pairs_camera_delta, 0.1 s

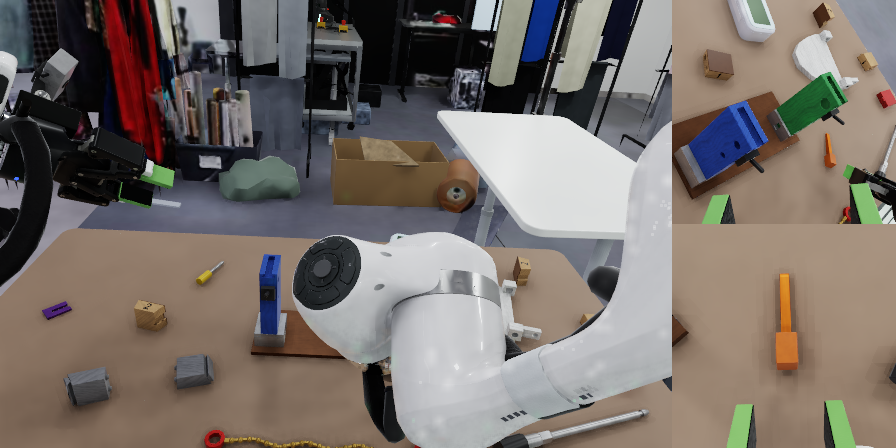R 112 214 671, 35 50 79, 74 37 -56, 38. L -232 -45 607, 75 26 61, 66 -34 -67, 60. Camera 593, 6 -87 -49

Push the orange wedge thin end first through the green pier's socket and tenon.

R: position x=+12 y=+19 z=+30 rotation rx=+0.0 ry=-0.1 rz=+0.2 | L: position x=+0 y=+0 z=+0 rotation rx=+0.0 ry=+0.0 rz=+0.0 grip=-1
